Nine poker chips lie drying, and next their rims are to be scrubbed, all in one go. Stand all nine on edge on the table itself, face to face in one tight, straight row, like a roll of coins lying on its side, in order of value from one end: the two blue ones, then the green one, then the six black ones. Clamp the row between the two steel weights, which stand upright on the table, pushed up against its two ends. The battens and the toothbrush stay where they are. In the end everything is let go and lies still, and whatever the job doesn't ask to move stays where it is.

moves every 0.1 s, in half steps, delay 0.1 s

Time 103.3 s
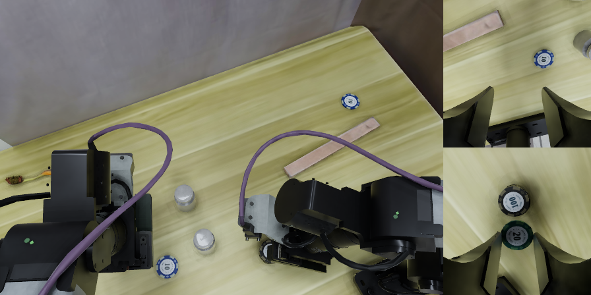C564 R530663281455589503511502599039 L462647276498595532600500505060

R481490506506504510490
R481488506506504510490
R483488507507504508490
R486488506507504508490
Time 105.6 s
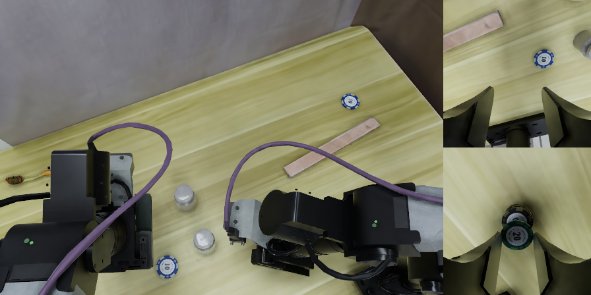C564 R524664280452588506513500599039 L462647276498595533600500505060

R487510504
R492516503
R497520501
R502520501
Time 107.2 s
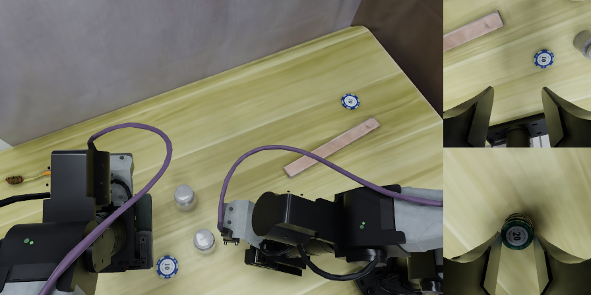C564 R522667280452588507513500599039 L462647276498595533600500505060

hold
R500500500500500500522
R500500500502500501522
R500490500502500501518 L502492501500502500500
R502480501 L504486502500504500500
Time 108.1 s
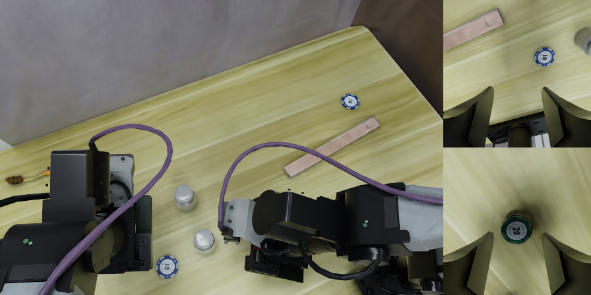C564 R521663281452587507513499599060 L462647276498595532600501502060

R536440548 L530500506503536499500
R545454549497496496500 L533512505503536499500
R545460548495490497500 L535524502501538498500
R546458555494490499500 L538534501502540496500
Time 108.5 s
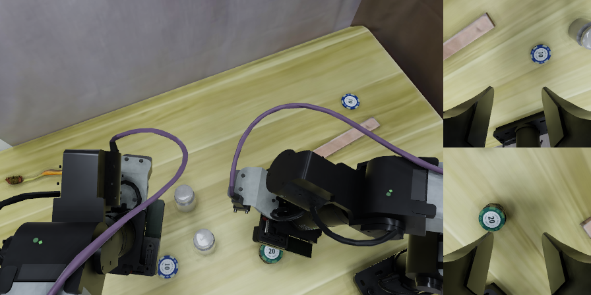C564 R526657291453587512519497598060 L465647276502595531599502488060

R545456554495486502500 L538540508504542497500
R541456552496484504500 L540544514506542496500
R540458549496484504500 L540546518507544495500
R537462550496482504500 L536550518507538495500
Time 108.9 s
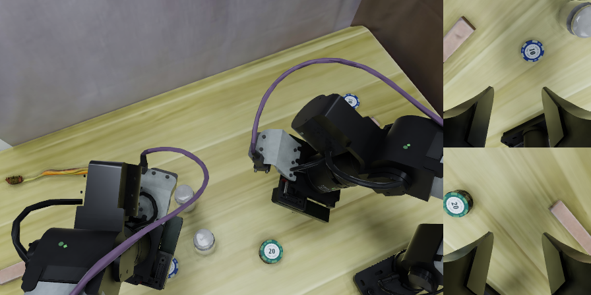C564 R534653304454588513522497597060 L469653273508596528596501471060

R536466552494482504500 L533554519506536496500
R535472551492482503500 L533556519506532496500
R536476549494482504500 L528550521506524496500
R535474551493484505500 L521544520507516495500
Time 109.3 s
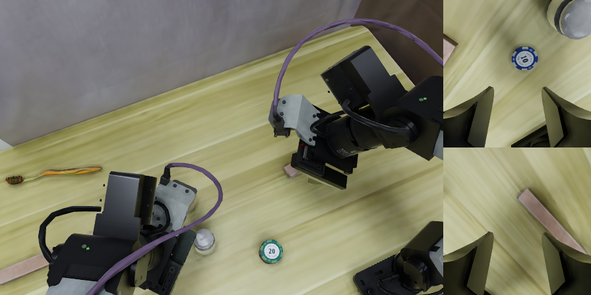C564 R541650316455588513523497597060 L472661273512596526591500458060

R533476550495484506500 L517538520507512495500
R531478554495486506500 L515528519506510496500
R531480554494484508500 L516518517506510496500
R531480554494486508500 L514510516504508496500
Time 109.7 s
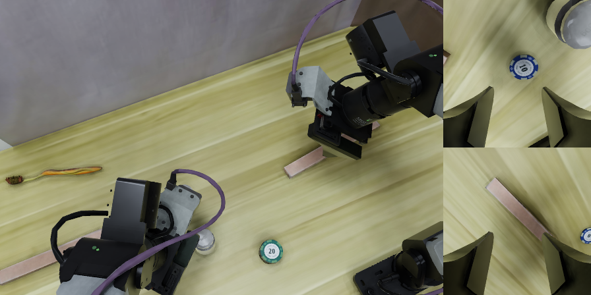C564 R549649329455588513522497598060 L473665274513595527590501456060

R530482556494488508500 L514510512504508497500
R528486555494488508500 L513510509502508496500
R528488555494488508500 L514510507502508496500
R530494556493490510500 L511508505502506496500
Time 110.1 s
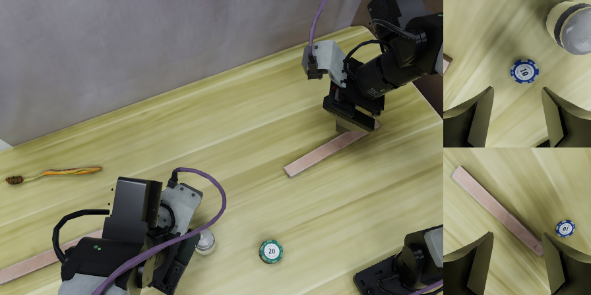C564 R556650342456589513521497598060 L474666275514595529589501454060

R529496553493490510500 L508506502
R528500552493492510500 L505502503
R526508551493492510500
R525518548493492510500
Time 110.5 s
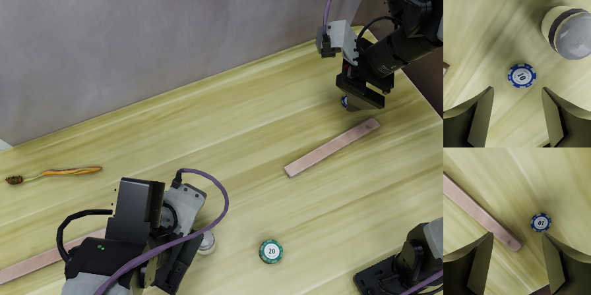C564 R563652354456589512520497598060 L475667276515594529588500452060

R522522545493494510500
R510512525495494511500
R501512516496494512500
R494512512498494513500
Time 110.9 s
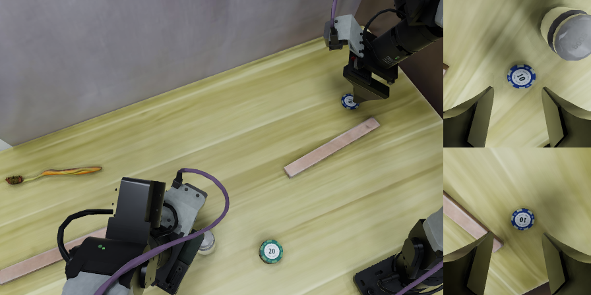C564 R568658361456589510520499598060 L475667276516594529588500452060

R495518515498496513500
R494520517498498513500
R493514514499498511500
R490510511499498511500
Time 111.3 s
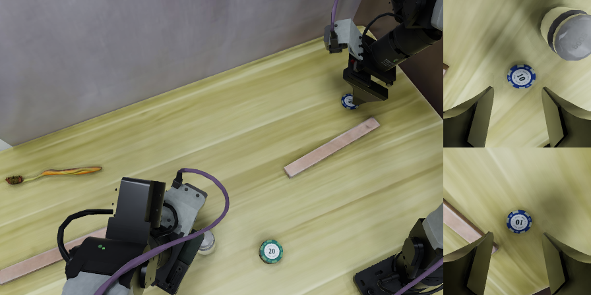C564 R570662363456589509519499598060 L475667276516594529588500452060

R488508505499498511500
R488510501499498511500
R490514497496498512500
R489520490495498511500
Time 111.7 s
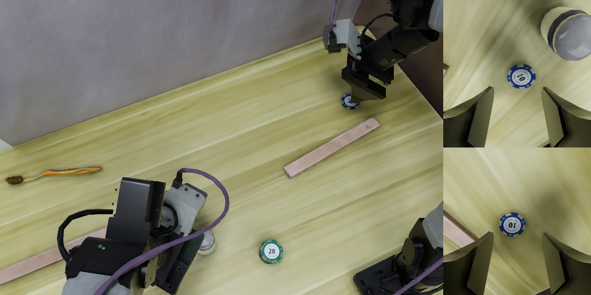C564 R570664365456589511519497598060 L475667276516594529588500452060

R490518488492498512500
R489510486492498512500
R488504487495498511500
R488502487495498511500
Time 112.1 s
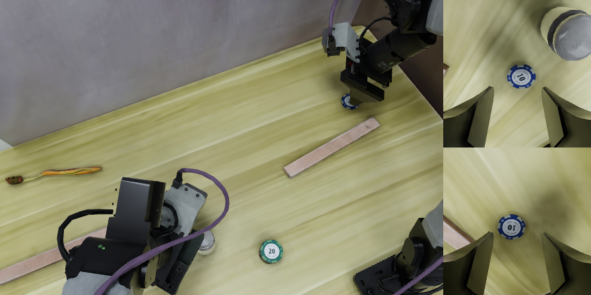C564 R570666365456589511519497598060 L475667276516594529588500452060

R488502487495498511500
R488500487493498510500
R490500488493498510500
R493500487492498507500
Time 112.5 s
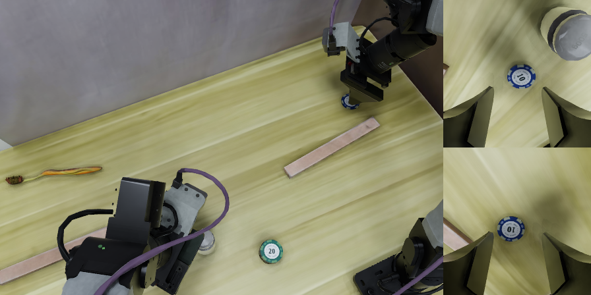C564 R569666365454588511518497598060 L475667276516594529588500452060

R496500487494500504500
R498498490
R499498493
R500498496
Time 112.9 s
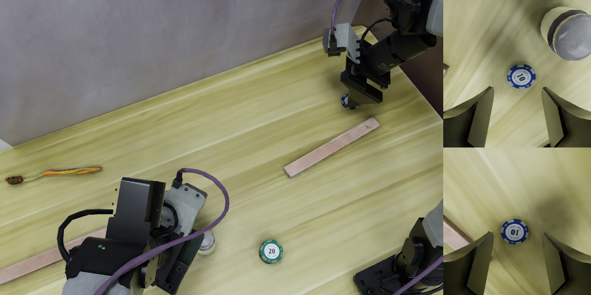C564 R568666364451587509518500598060 L475667276516594529588500452060

hold
hold
hold
hold
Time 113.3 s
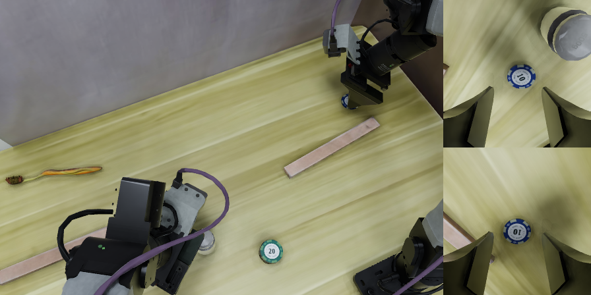C564 R568667364451587508518501598060 L475667276516594529588500452060

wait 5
L503510499
L506518501
L507524499
L506526501
L504524506
L504522511
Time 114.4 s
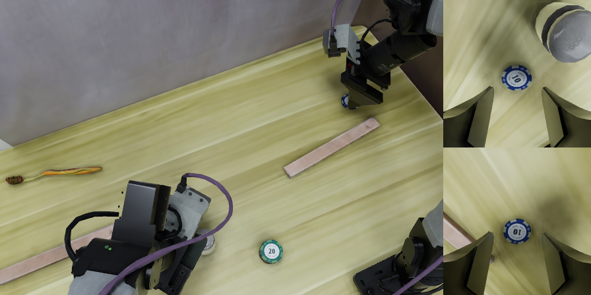C564 R568667364451587508518501598060 L476669274516595527587499451060

L504520511
L502518510
L501518512
L499514511
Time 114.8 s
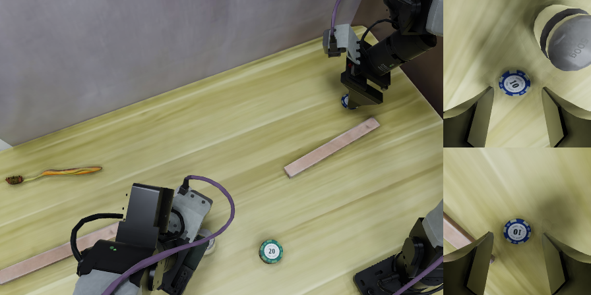C564 R568667364451587508518501598060 L477672274516595527587499451060

L497510510
L498506508
L498506508
L497506505
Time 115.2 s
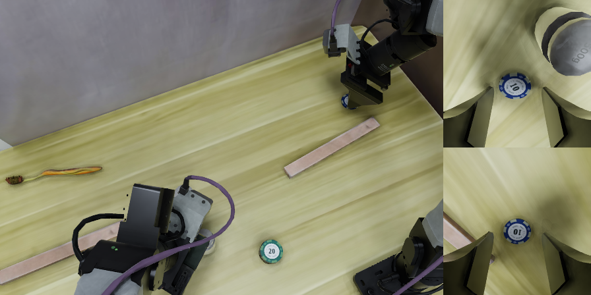C564 R568667364451587508518501598060 L477672275516595527587499451060

L497506505
L497506505
L499502506
L500502504
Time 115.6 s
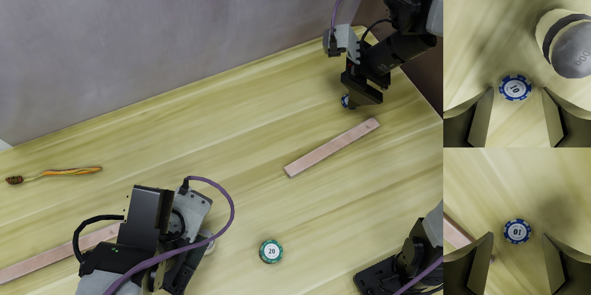C564 R568667364451587508518501598060 L477673275516594528588499452060

hold
hold
hold
hold
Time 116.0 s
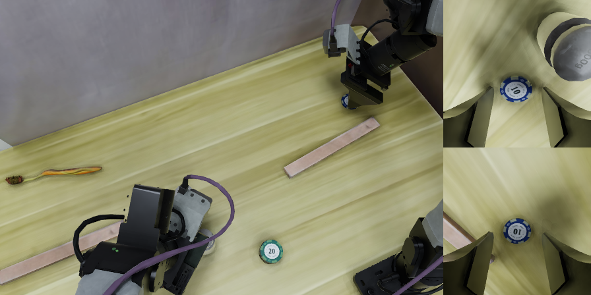C564 R568667364452587508518501598060 L477673275516594529588500452060

L498502499497502501466
L498500499497500501466
L499502497497500501480
L497502496497502501488
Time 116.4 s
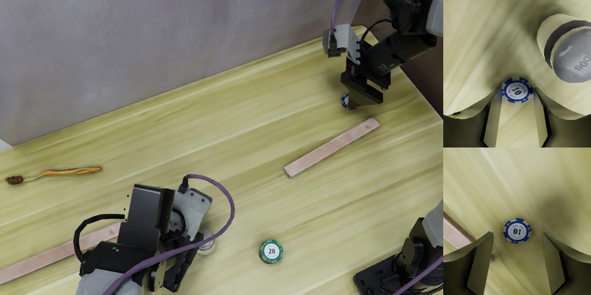C564 R568667364452587508518501598060 L477673276516594529588499453039

L497502496497502501488
L497502496497502501488
L497492496
L497482496
L497460496
L499440497
L524420483
L548412464
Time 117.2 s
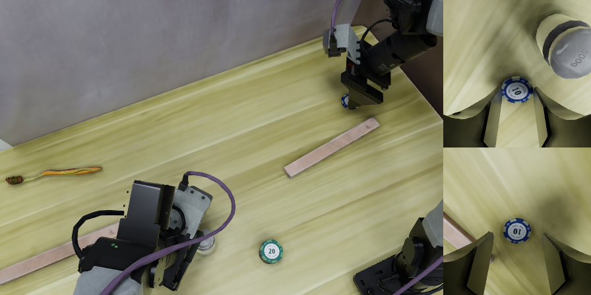C564 R568666364452587508518501598060 L477670276516594529588500452039

L567420451
L569432452496496500490
L563442460495492502490
L563446469495490502490
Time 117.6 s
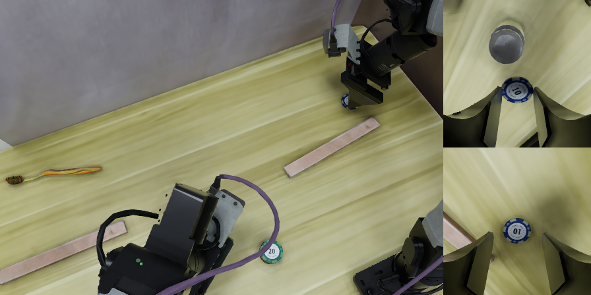C564 R568666364452587508518501598060 L490660272519594530584500446039

L564446479497488501490
L566450484497488501490
L568458490496488503490
L570464495496490504490
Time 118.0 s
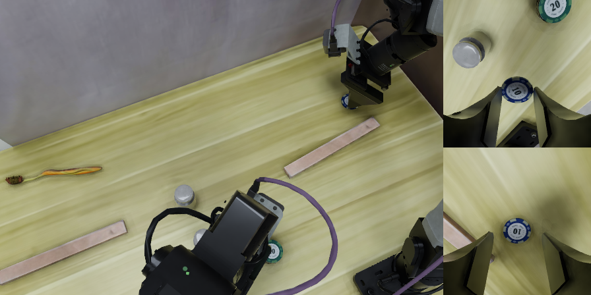C564 R568666364452587508518501598060 L503654269519594529584500446039

L570464499496490503490
L566476515498490504490
L563488527499492502490
L557496533499492502490
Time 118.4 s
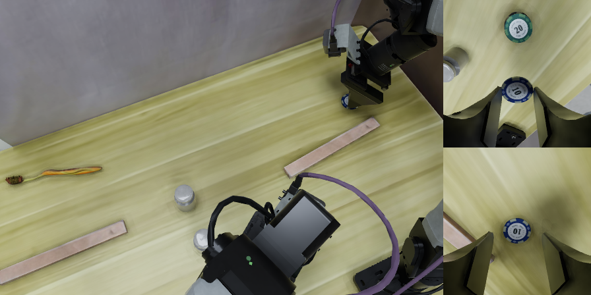C564 R568666364452587508518501598060 L516652270518594528585500447039

L535492524
L520496528
L508500533505498498490
L504506540506498496490
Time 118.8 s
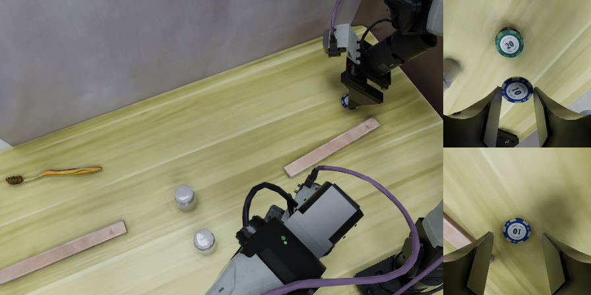C564 R568666364452587508518501598060 L521655272515595526585500448039

L503506539505498498490
L501502538506500496490
L500502527
L501504521
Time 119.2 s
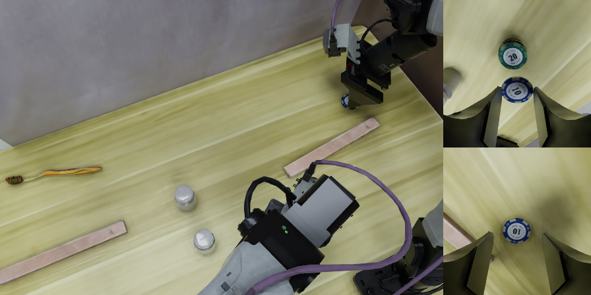C564 R568666364452587508518501598060 L521658276515595527586500449039

L500506513
L495512509
L492516507
L494510508
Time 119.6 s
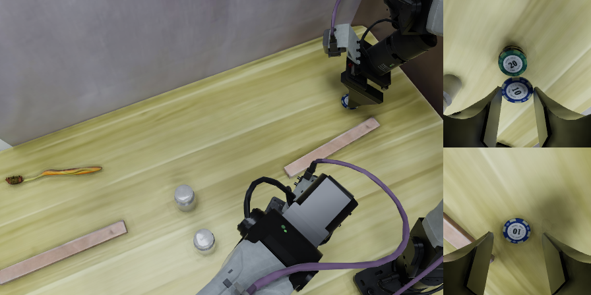C564 R568666364452587508518501598060 L522660277516595528586500449039

L494504508
L495498509
L495498506
L493498505
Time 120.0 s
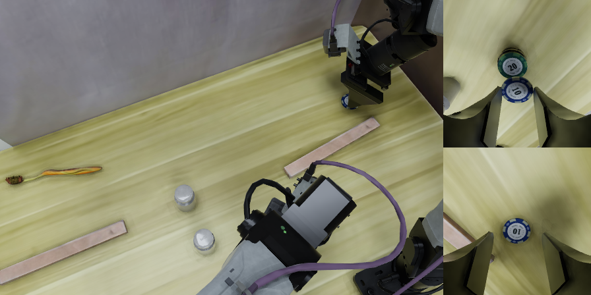C564 R568666364452587508518501598060 L523661277517595528586500449039

L491498504
L493498505
L495498502
hold
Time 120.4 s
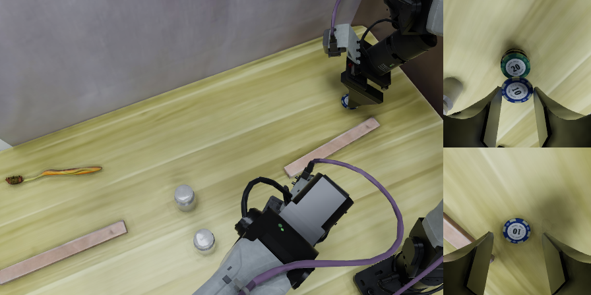C564 R568666364452587508518501598060 L522661278516595528586501449039

hold
hold
L507498508
L512500520
R503510499 L515504523
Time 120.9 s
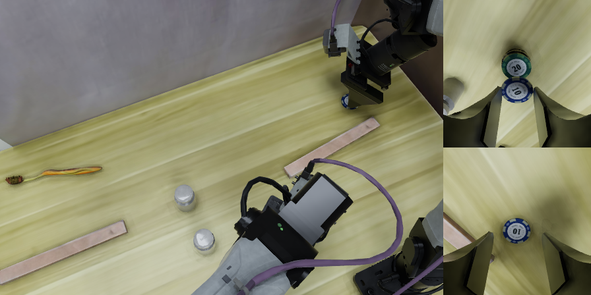C564 R568666364452587508518501598060 L521661278516595528586501448039

R507518499 L520502528
R508522497 L521498524
R508530493 L520498522503500495490
R508536488 L520500519505500494490
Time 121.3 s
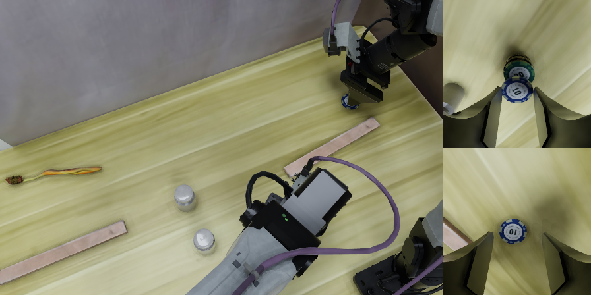C564 R568666365452587510518498598060 L522664280514596526586502448039

R510540485493500501500 L518504518505500494490
R509542482493498501500 L517504515504500496490
R507542481493498501500 L512510511
R505546480491498500500 L510512507
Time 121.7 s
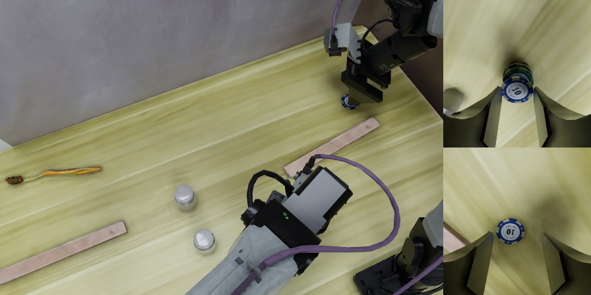C564 R569667366452587512519497598060 L523665281515595528586502449039

R505542480490498502500 L508508506
R505540480490498502500 L507506504
R505540478488498501500 L505506503
R503540477488498501500 L504506500
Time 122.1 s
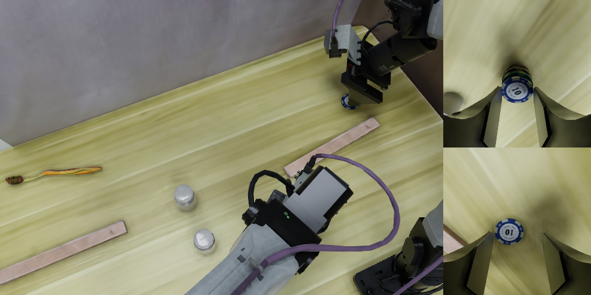C564 R569668366452587513519496598060 L523665282515595528586501449039

R503540477488498501500 L504506500
R503540477488498501500 L504506500
R502534479488498501500 L503506499
R502524487493500501500 L503504499
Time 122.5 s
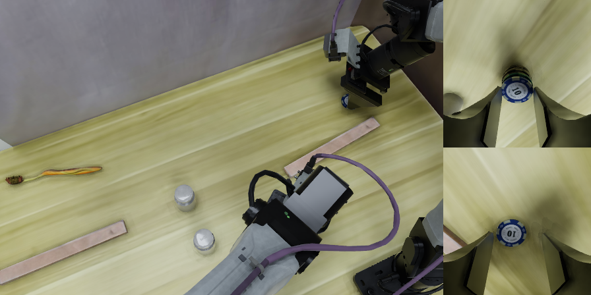C564 R570671365452587511518498598060 L524666282515595528586501449039

R501510494
hold
hold
hold
R499500497499500502466 L501500498500500500522
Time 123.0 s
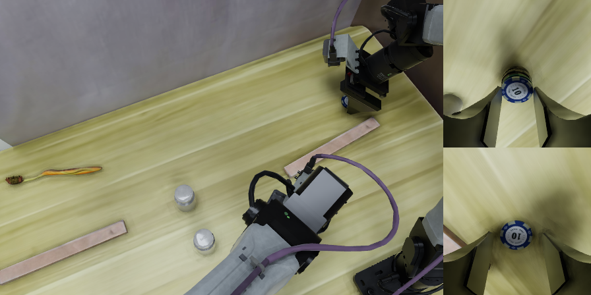C564 R570673364452587509518500598060 L524666282516595528586501449039

R499500497499500502466 L500500500500500500522
R498490495497500501478 L500490500500500500517
R496480494496500500488 L500480500
R496458494496500500488 L501458498
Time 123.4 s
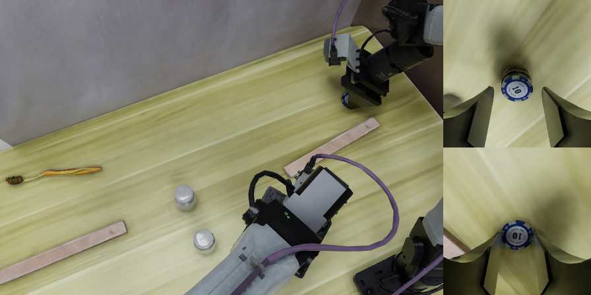C564 R570673364451587510518499598039 L524666282516595528586501449060

R496436494496500500488 L500436500
R484422474 L482420513501490498500
R473416455503498499490 L461414525501482498500
R469420446 L448422523500478500500
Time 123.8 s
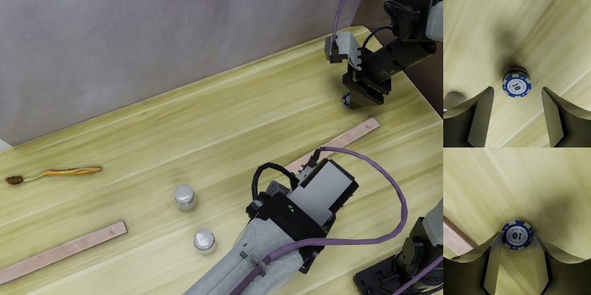C564 R570669362451587508518501598039 L524661284516594529586501450060

R460434428 L436428528500474500500
R455450421 L432436528498474499500
R453460411 L425438534499470497500
R455458412498502499490 L422438539501470498500
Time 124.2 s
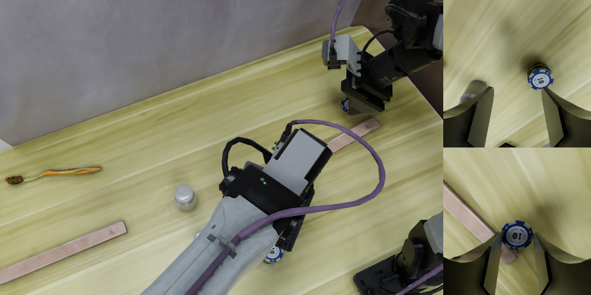C564 R565662352451587508516500599039 L515655291511595530592501461060

R456458418 L425438538501472498500
R457460420501502498490 L427440539503472499500
R456466422 L425446538503472499500
R458468423 L423454537501474498500
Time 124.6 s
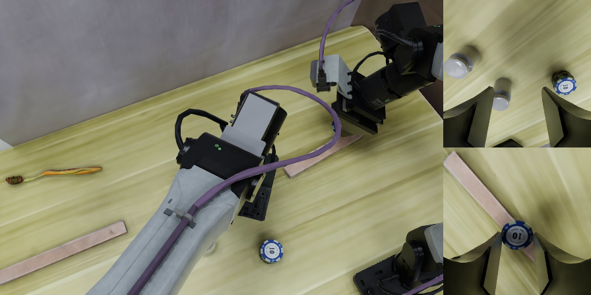C564 R557659338450586506514502599039 L503650299507594532597501477060

R460470424502506496490 L421458536498474499500
R461470427504506497490 L423464537498474499500
R460472428505508498490 L425472538496476500500
R461476427505508498490 L425482534495476502500
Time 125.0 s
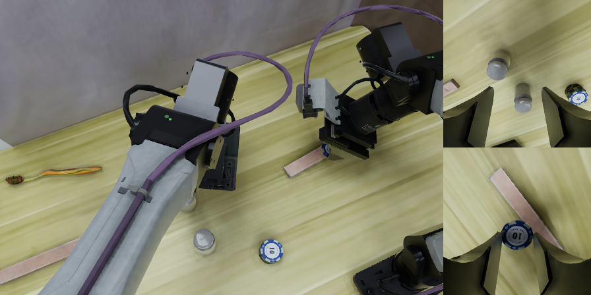C564 R550656324450587503511503599039 L490646307502594535600501493060

R460476428505510498490 L433486531495478502500
R460476433505510498490 L440488526496480500500
R458478436507512499490 L445490524496482500500
R459480439506512501490 L458496517496486500500
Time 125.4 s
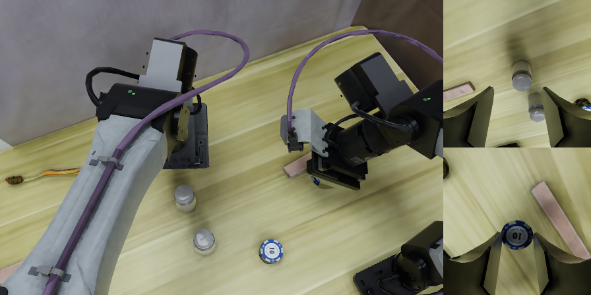C564 R544655310452588501509503600039 L479646314497594534600501506060

R457480438508514502490 L468500511496490500500
R456480440508516502490 L477504506498494499500
R467480468509516505490 L486498506
R466482469508518506490 L490494502
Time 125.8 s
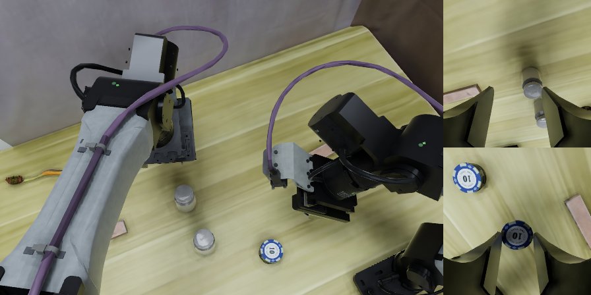C564 R538655296454589499506504600039 L474647316495594533599501511060

R462484465510518507490 L495494502
R453482447510512507490 L497494501
R460480464511514510490 L497494501
R463486479510518512490 L497494501
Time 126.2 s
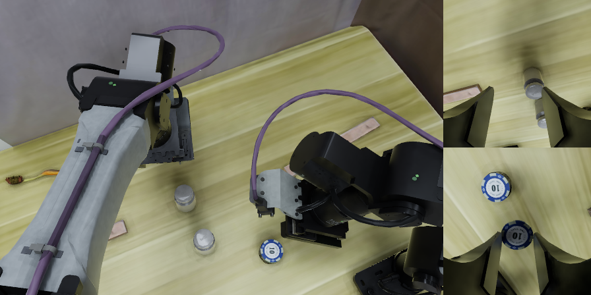C564 R534656287456590499505504600039 L474647316495594532599501512060

R466492487510518512490 L497494501
R465494485510514512490 L499494502
R466494487507512513490 L499494502
R467492495507512513490 L502494501
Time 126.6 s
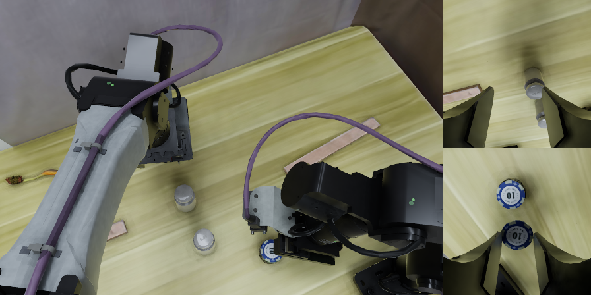C564 R532657282456590501508502600039 L473647316495594533599501512060

R472496502508510511490 L500494500
R474498507508508511490
R478500509508508511490
R478500509508508511490
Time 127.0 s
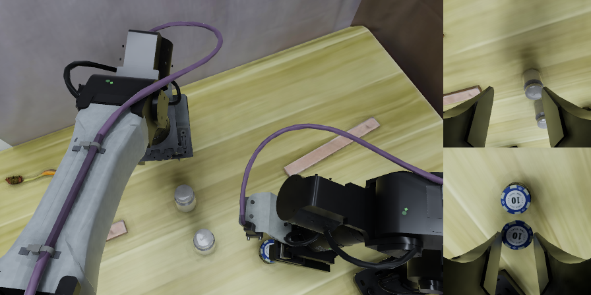C564 R531659280456590502510502599039 L473646317496594534599500512060

R478500509507506513490 L500502496
R475496510507506513490
R477490511507504513490
R475484510507504513490
